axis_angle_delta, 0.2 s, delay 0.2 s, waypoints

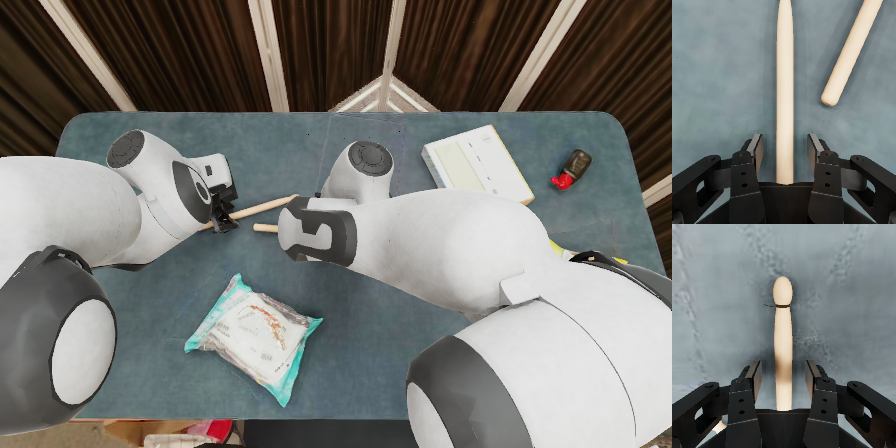R 537 33 24, 1 24 -97, -100 4 0, 40. L 564 246 25, 10 -23 -97, -93 -38 0, 40. Camera 212 -16 876, 37 3 -93, 5 -100 -1

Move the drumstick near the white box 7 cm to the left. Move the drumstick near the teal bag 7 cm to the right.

right position: 0.0 0.0 0.0; rotation: -0.82 -0.49 0.29 0.3; gripper: 0.0
left position: 0.0 0.0 0.1; gripper: 0.0
